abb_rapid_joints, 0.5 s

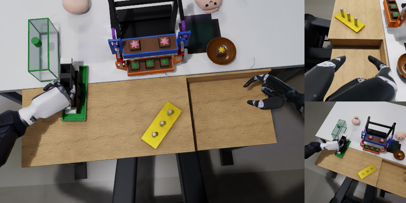R joints -74 -78 100 -8 59 -3 -2, 426 -279 170, -5 74 -67, 100 5 -2, 41, tips -4 91 169, -5 150 186, -15 93 120, -33 96 122, -55 97 120. L joints -43 62 -57 19 94 -6 48, 511 277 116, 86 -8 -50, -3 -99 11, 35, tips -1 107 159, -1 165 168, 8 104 106, 27 105 107, 46 109 109. Camera 223 20 1014, 23 -2 -97, -7 -100 0
T_ROB_R: MoveAbsJ [-73.6,-78.2,100.5,-8.1,58.8,-3.0,-1.7], vmax, fine, tool0;
T_ROB_R: g_MoveTo 41.4;
T_ROB_R: Set_thumb [-3.5,90.9,169.4];
T_ROB_R: Set_index [-4.9,150.0,186.1];
T_ROB_R: Set_middle [-15.5,92.9,119.9];
T_ROB_R: Set_ring [-33.3,95.6,122.2];
T_ROB_R: Set_little [-54.7,96.6,119.5];
T_ROB_L: MoveAbsJ [-42.8,61.7,-56.8,19.4,93.6,-5.6,48.0], vmax, fine, tool0;
T_ROB_L: g_MoveTo 34.6;
T_ROB_L: Set_thumb [-0.9,107.3,159.3];
T_ROB_L: Set_index [-0.5,164.8,167.7];
T_ROB_L: Set_middle [8.4,103.6,106.1];
T_ROB_L: Set_ring [27.1,104.8,106.8];
T_ROB_L: Set_little [45.7,109.1,109.4];

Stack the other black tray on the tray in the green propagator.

T_ROB_R: g_MoveTo 46.1;
T_ROB_R: Set_thumb [-3.6,91.3,169.3];
T_ROB_R: Set_index [-4.9,149.9,186.1];
T_ROB_R: Set_middle [-15.5,93.0,119.8];
T_ROB_L: MoveAbsJ [-42.7,61.0,-56.8,20.7,93.5,-5.3,50.4], vmax, fine, tool0;
T_ROB_L: g_MoveTo 0.0;
T_ROB_L: Set_thumb [-0.9,106.8,159.4];
T_ROB_L: Set_index [-0.5,164.9,167.7];
